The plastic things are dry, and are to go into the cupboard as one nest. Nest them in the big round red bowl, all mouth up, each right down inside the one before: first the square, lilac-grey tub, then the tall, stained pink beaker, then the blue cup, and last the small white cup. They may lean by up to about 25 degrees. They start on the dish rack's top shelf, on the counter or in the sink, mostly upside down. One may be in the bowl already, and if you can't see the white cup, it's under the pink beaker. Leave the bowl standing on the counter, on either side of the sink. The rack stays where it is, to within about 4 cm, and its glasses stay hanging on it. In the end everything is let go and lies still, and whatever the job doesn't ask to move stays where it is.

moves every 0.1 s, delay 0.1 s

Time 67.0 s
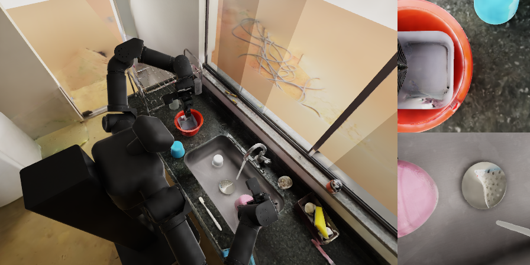C554 R566773324488594532593500536071e519704241 L484736442501600500458500591000e415637449

R500496500
hold
hold
hold
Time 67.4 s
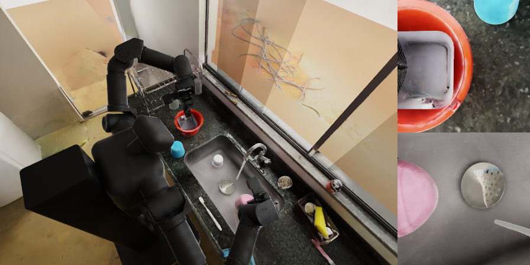C554 R566772324488594531593500536071e519703241 L484736442501600500458500591000e415637449

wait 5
R496501503501499501490e500502500
R486504514505497504490e499505502
R471506529510494509490e499510503
R459505541515492512490e499516506
R450499553520490514490e498520508
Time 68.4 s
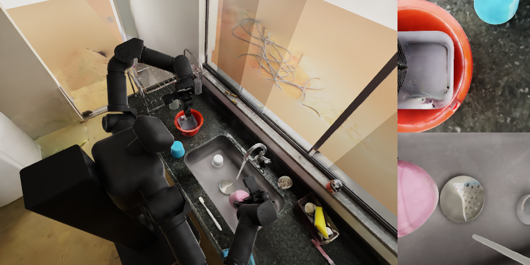C554 R557773332477589540590504542071e519706242 L484736442501600500458500591000e415637449

R440490562524489517490e499523511
R435476568528490519490e499525514
R435459570532492521490e499526516
R440443568534494523490e500527519
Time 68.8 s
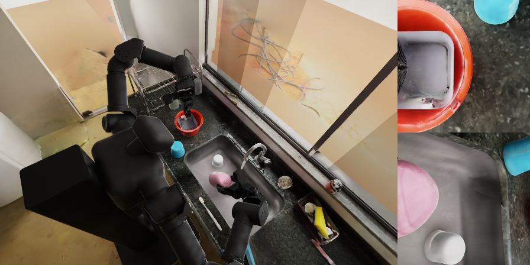C554 R530765358449559563581508558071e518715246 L484736442501600500458500591000e415637449

R449430561534496524490e500527522
R460420553534498524490e501525524
R474417543533501525490e501523525
R489419533530503526490e501521525
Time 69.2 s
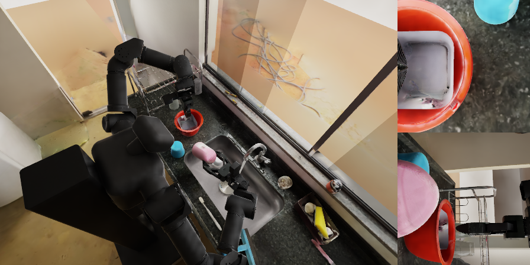C554 R510733382435500576576505565070e518725254 L484736442501600500458500591000e415637449

R502427524526504525490e501519525
R511438517522505523490e501516524
R516451513517505521490e501513521
R517464509513504518490e501510518
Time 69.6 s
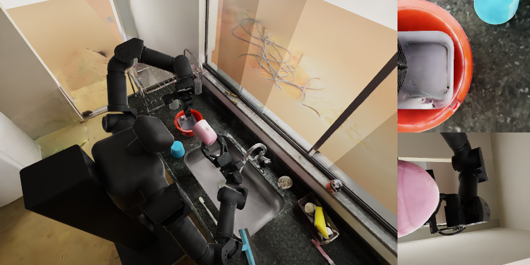C554 R512704391449451571578510562070e518732263 L484736442501600500458500591000e415637449

R515476506509503513490e501507514
R509488505505502507490e501504509
R504495503502501503490e501502504
R502499502
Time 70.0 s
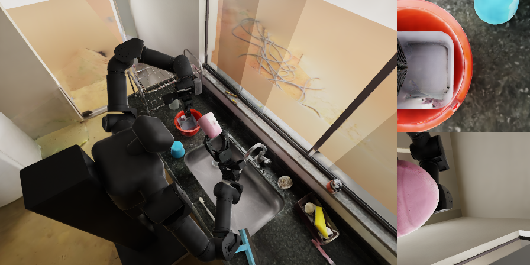C554 R517695393461436566578515561070e518734268 L484736442501600500458500591000e415637449

hold
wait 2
L501499496498499499500e497501501
L502496485492495497500e491505504
L505490471483490495500e484509508
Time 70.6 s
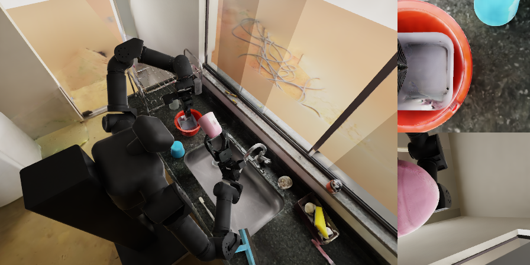C554 R517695393461436566578516561070e518734268 L484735441501600497457503590000e414638449

L508481462476486494500e478514511
L514470458470483492500e473518512
L519459461467481490500e470521512
L523447466465480489500e468524511
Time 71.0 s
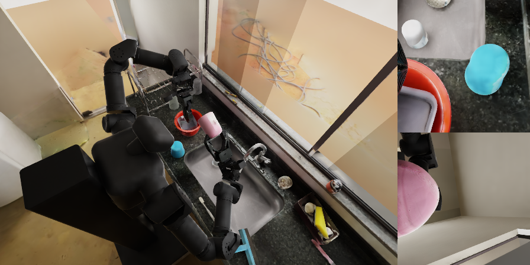C554 R517695393461436566578516561070e518735268 L488726424515591462441539571000e405644454

L523438474464482489500e469526510
L521435485465483489500e472527508
L518437496468484490500e475526506
L513444503472488492500e479523504
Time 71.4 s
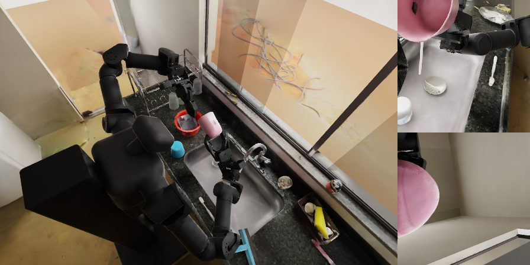C554 R517695393461436566578516561070e518735268 L498700414541558430437574524000e394654457

L508456506479491494500e486518503
L505474507488494496500e491511501
L501489502495498498500e496504500
L500496500
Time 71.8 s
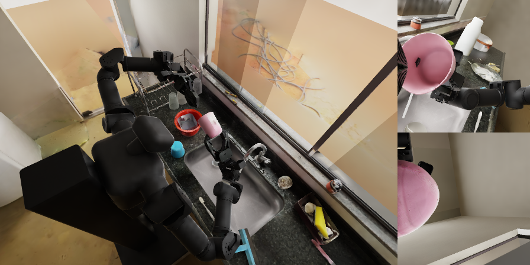C554 R517695393461436566578516561070e518735268 L500685416553536423441581497000e388660458

L501498500
L501498500
L501498500
L501497500
L501498500
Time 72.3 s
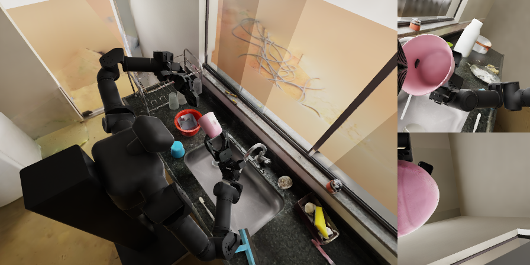C554 R517695393461436566578516561070e518735268 L500685416553535423441581497000e388661458

hold
hold
hold
L503502495
L506504491
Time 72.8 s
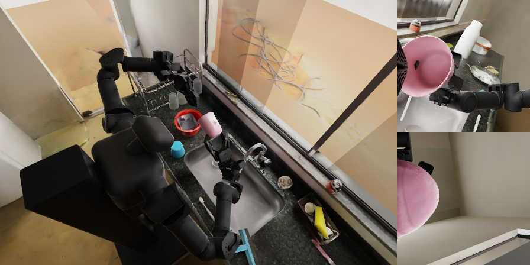C554 R517695393461436566578516561070e518735268 L501684416554535423442581496000e388660458

L506506487
L507505487
L507505486
L504504490
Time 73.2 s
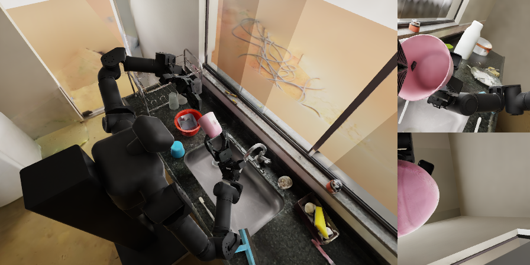C554 R517695393461436566578516561070e518735268 L504686412554534423442581496000e390659458

L504504490
L506505489
L506506487
L506506487
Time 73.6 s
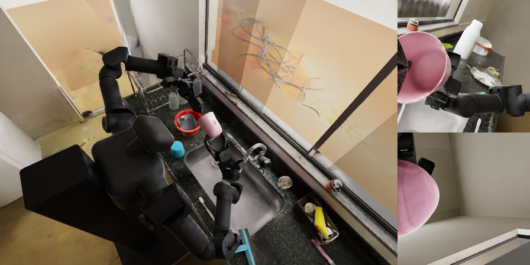C554 R517695393461436566578516561070e518735268 L506688408554534423442581496000e392657458

L507505487
L504504490
L504505490
L506505489
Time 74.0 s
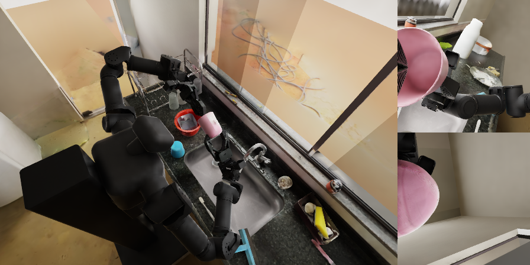C554 R517695393461436566578516561070e518735268 L509689404554534423442581496000e395656458

L507506487
L507506487
L504505490
L504504490
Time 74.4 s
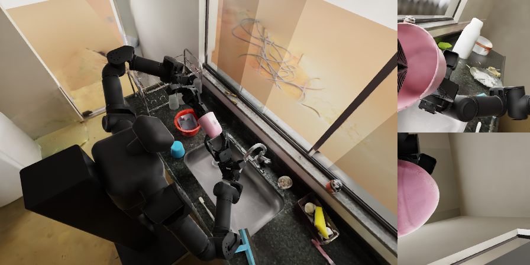C554 R517695393461436566578516561070e518735268 L512691400554535423442581496000e399654458

L506505488
L506506486
L505505489
L505505490
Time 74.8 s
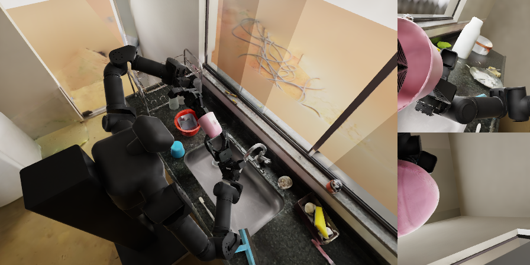C554 R517695393461436566578516561070e518735268 L515693396554534423442581496000e402652458

L506505488
L504504490
L502503494
L501502497500501500540
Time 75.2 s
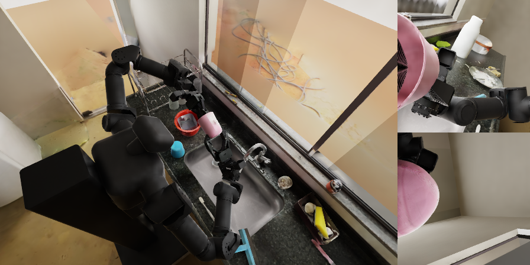C554 R517695393461436566578516561070e518735268 L517694392554535423442581496000e405651457

L500501498500501500540
L500500500500500500540
L500500500500500500540
L500500499501500500540
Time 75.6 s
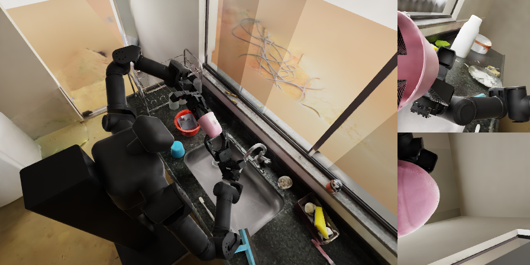C554 R517695393461436566578516561071e518735269 L517695392553535423442581496030e406651457

L500500499500500500540
L500500500500500500540
R500500500499500500524 L499500500500500500540
R500500500500500500524 L499500499500500500540
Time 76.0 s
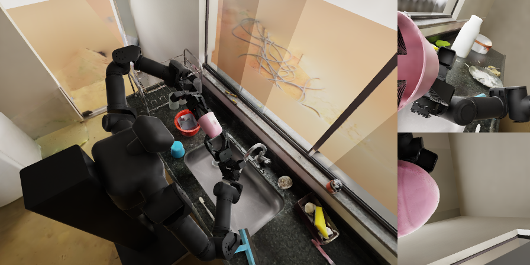C554 R517695393461436566578516561071e518734268 L517695392553535423442581496031e406651457

R500500499500500500522 L500500500500500500540
R499500499500500499511 L500500501500500500540
L500500501500500500540
L500500500500500500540
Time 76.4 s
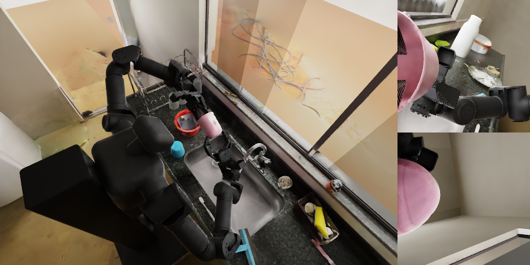C554 R518695393461436567578516560095e519734268 L517695392553535423442581496031e405651457

L500500500500500500540
L500500500500500500540
R501498498 L499495502500500500540
R502496497 L499491503500500500540
R502496497 L498489504501500500540
R501496497 L497490504501500500540
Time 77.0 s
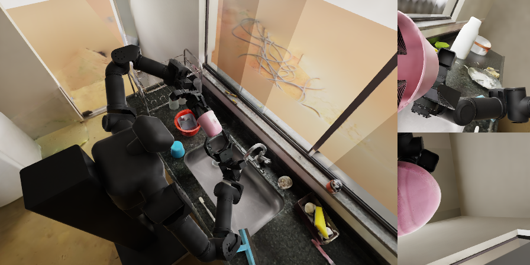C554 R518694392461436566578515560095e519734267 L517692392553534423442581496031e405651457

R501497497 L498491503500500500540
R502498498 L498493503500500500540
R502498498 L498494503501501500540
R501498498 L498494502501501500540
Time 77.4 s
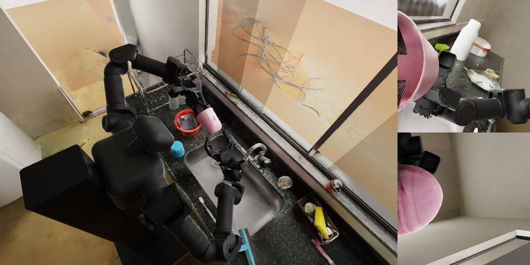C554 R518692391461436566578515561095e519733266 L516689394553534423442581496031e403650457

R501498499 L498494502501500500540
R501499499 L498494501501500500540
R501499499 L498496501500500500540
R501499499 L498497500500500501540
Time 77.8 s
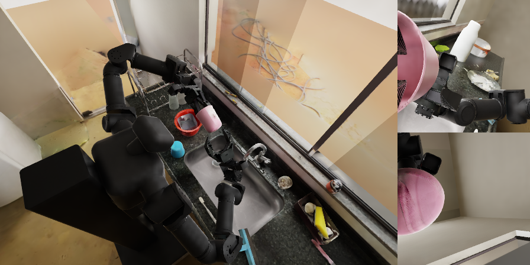C554 R519691390461436566578515561095e520732266 L516686395554534423442582496031e402650457

R501499499 L498497501500501501540
R502499499 L498496500501501500540
R502499499 L499496501501500500540
R501499499 L498496501501500500540
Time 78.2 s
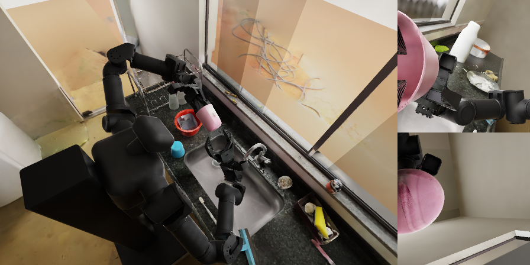C554 R519691390461436566578515561095e520731265 L516685395554534423442581496031e402650456

R500499499 L497496500500501500540
R501499499 L498497500500501501540
R501499499 L499497501500500501540
R501499499 L498496501501500500540
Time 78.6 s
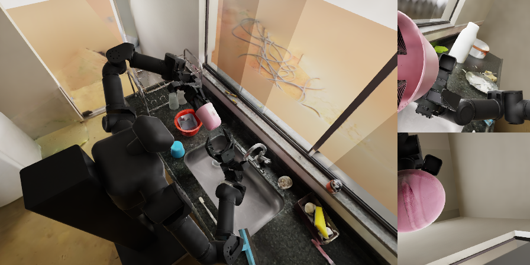C554 R519690389461436566578515561095e520731265 L515683396553534423442581496031e401649456

L498497501501500500540
L498499500500501500540
L498501499500501501540
L499502500501500501540
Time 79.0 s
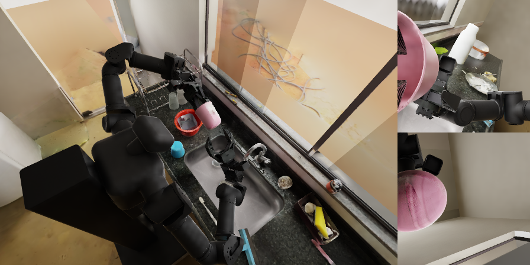C554 R520690389461436566578515561095e520730264 L515682396553534423442581496031e400649456

L500501500501500500540
L499501499501501500540
L499501499500500500540
L500501500500500500540
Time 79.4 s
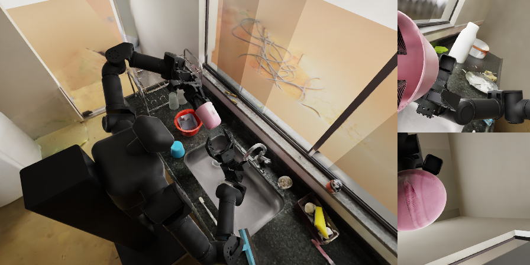C554 R520690389461436566578515561095e520730264 L515682396553535423442581496031e400649456

L500500500500500500540
L500499500500500500540
L501500500500500500540
L500500500500500500540
L500500500500500500540
L496515501507502503540e503493497
L484551509524507512540e511476488
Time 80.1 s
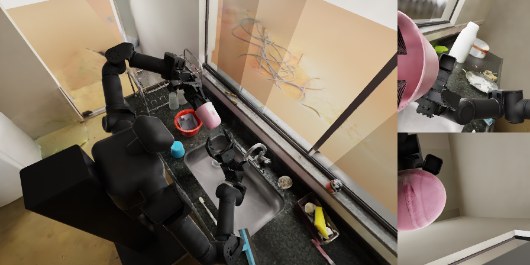C554 R520690389461436566578515561095e520730264 L514683396552537423441581498031e401647455

L467584533543510522540e518458475
L451588572556509528540e518447462
L441562606559506529540e515447453
L444525610552502526540e510456454
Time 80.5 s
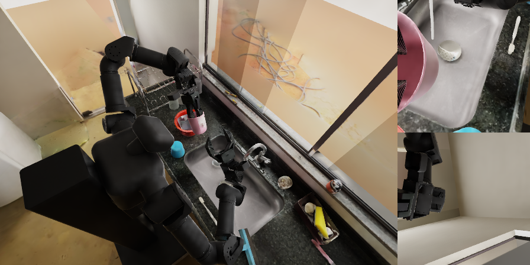C554 R520690389461436566578515561095e520730264 L497716417521590461423540550031e407633445

L461500578534499516540e505472467
L485495532513498506540e500489485
L496498508503499501540
L499500501500500500540
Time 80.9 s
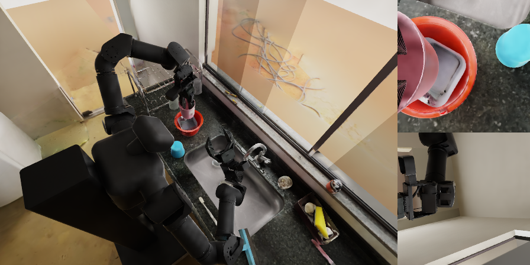C554 R520690389461436566578515561095e520730264 L484718442502600500419501558031e410622434

L499500500500500500540
L500500500500500500540
L500500500500499500540
L499501500500500500540
L499501500500500500540
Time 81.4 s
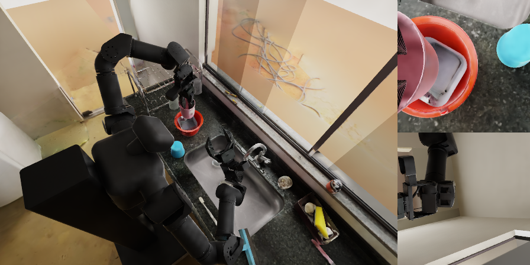C554 R520690389461436566578515561095e520730264 L484718442502600500419501558031e409622434

L500500499499500500540
L500500499499500500540
L500506500500500500540
L500512500500500500540
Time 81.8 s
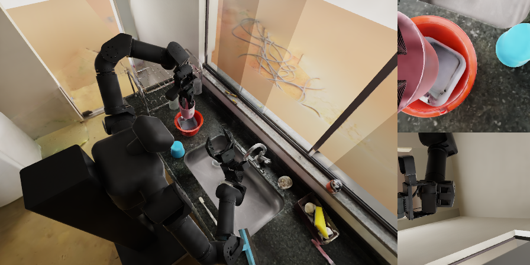C554 R520690389461436566578515561095e520730264 L484719442502600500419501558031e409622434

L500515497499500500540
L499516497499500500540
L499516497499500500540
L499512497499500500540
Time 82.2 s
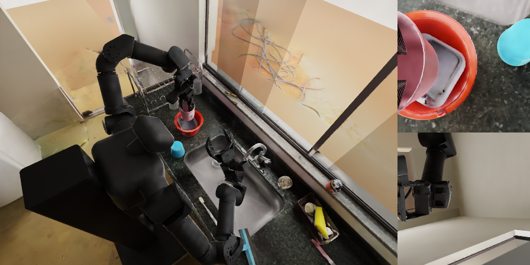C554 R520690389461436566578515561095e520730264 L484724442502600501419501558031e410623435

L500512498499500500540
L500514498500500500540
L499516497500500500540
L499515497499500500540
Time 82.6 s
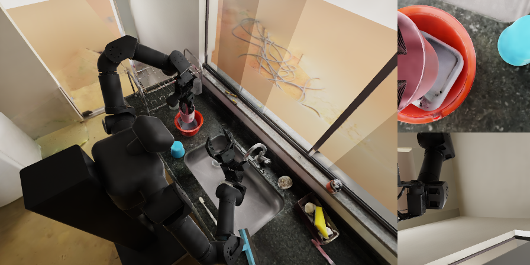C554 R520690389461436566578515561095e520730264 L484729442502600501419501558031e412624436

L499515497499500500540
L500512497499500500540
L500512497499500500540
L501514499499500500540
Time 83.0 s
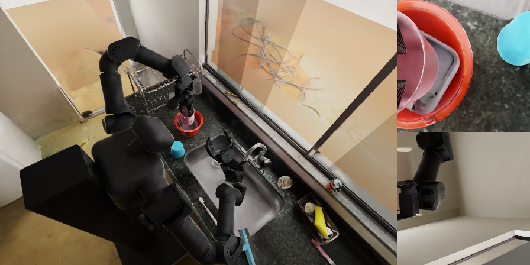C554 R520690389461436566578515561095e520730264 L483734442502600501418501558031e413625437

L500516498499500500540
L501516498499500500540
L500513498499500500540
L501513499500500500540
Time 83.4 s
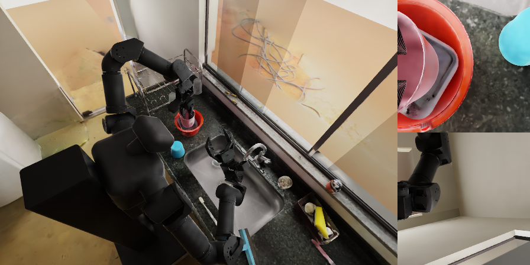C554 R520690389461436566578515561095e520730264 L484740442501600501418501558031e415627439

L501514498500500500540
L500516497499501500540
L501515498499501500540
L501514498499500500540
